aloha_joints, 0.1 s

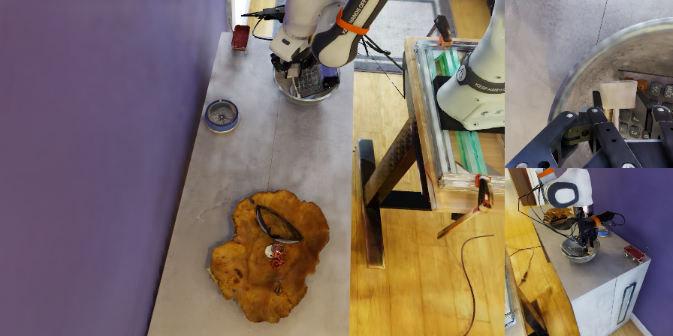R joints 17 26 -22 -141 7 167 -110, 465 -89 52, 0 -14 -99, -98 -18 2, 36. Camera 531 664 899, 3 -45 -89, -100 -8 0
[0.298, 0.447, -0.390, -2.468, 0.129, 2.907, -1.911, 0.42]

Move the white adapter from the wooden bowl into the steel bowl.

[0.288, 0.470, -0.381, -2.461, 0.132, 2.938, -1.920, 0.59]
